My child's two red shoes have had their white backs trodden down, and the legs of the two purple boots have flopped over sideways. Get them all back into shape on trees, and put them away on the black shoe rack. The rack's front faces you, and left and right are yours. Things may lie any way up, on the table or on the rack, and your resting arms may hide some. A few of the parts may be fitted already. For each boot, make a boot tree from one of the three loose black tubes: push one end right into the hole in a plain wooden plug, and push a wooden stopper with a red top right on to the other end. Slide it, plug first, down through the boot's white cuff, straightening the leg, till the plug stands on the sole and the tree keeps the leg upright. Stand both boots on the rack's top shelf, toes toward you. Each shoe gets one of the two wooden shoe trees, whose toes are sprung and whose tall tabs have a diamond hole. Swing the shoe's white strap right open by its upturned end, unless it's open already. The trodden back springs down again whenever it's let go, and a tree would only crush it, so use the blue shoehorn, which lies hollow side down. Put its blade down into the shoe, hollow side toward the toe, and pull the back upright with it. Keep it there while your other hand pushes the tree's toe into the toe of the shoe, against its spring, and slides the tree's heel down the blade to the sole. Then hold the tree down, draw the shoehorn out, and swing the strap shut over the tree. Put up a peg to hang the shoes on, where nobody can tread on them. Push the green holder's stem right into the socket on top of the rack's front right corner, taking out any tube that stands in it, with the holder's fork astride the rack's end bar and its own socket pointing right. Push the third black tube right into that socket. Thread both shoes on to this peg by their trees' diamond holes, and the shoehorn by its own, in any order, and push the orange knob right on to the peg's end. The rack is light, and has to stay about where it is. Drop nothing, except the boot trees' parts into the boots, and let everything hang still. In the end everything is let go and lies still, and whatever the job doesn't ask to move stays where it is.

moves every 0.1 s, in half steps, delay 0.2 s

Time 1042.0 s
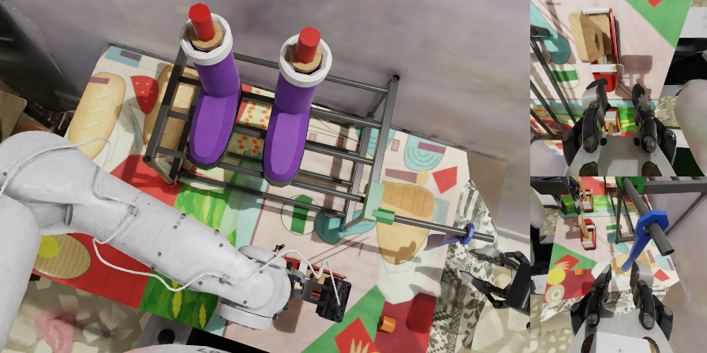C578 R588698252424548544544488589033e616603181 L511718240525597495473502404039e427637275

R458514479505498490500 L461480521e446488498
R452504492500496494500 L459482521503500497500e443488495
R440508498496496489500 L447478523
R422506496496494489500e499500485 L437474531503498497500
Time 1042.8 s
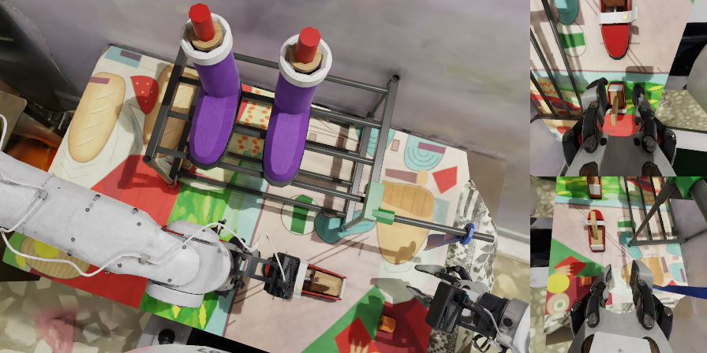C578 R568703248431561540537482591033e616602174 L491710250528596498474506404039e401628273

R448498502492494496500 L456486520
R447500500492494496500 L457490517e447484470
R436504506491496493500 L445490524503500497500e431478457
R421500505491492493500 L432492531
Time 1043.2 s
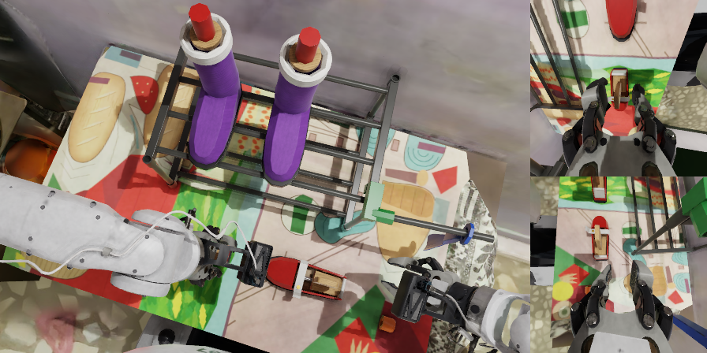C578 R556703250433566534533485593033e616600181 L481708255529596501475509404039e389623268

R446502498494494494500 L456492518
R447502500494496496500e494502536 L456494520501496497500
R436504504494498494500e490502550 L445492524503498497500
R421502505494494494500 L430494529504496499500
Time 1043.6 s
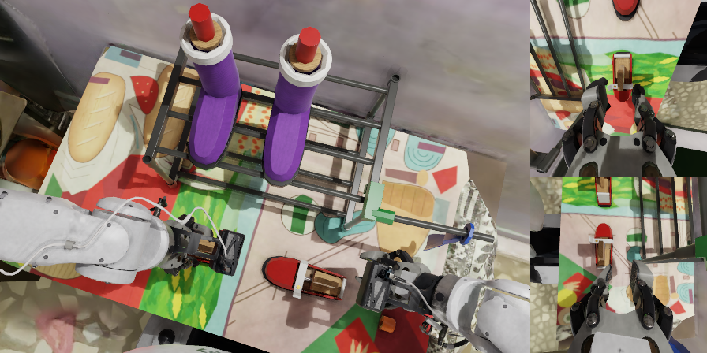C578 R545703251435570529530488595033e614598189 L471707259530595502476510403039e379618262

R446502498494494496500 L456494520
R447504500494496496500 L454496521502498499500
R437508503494500494500 L446494526503500497500
R422506501494496496500 L431496531504496499500
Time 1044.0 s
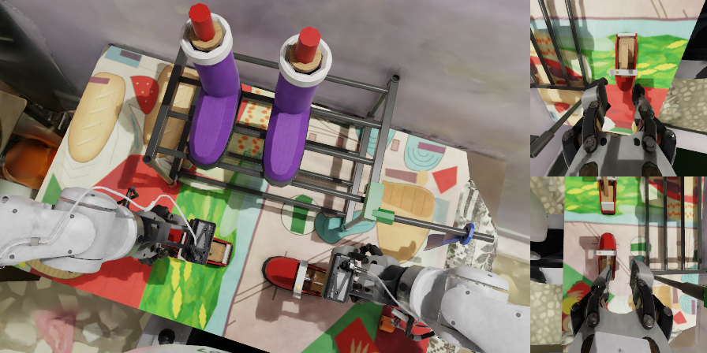C578 R533703253439575525528490596033e611598201 L459706263532595504477512403039e369612251

R446504498495496498500 L452496521
R447504500496498495500 L453496523504498499500
R438506505495500493500 L444494529
R422506501494496496500 L429496532504496499500
